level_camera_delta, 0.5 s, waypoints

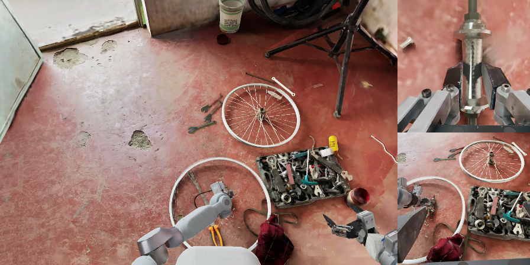R 482 1001 250, -30 58 76, 93 -1 37, 101. L 154 1505 459, 19 88 43, 89 -34 31, 20. Camera 1524, 0 87 49, 100 0 0

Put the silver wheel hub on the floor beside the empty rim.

L479438493500500500480
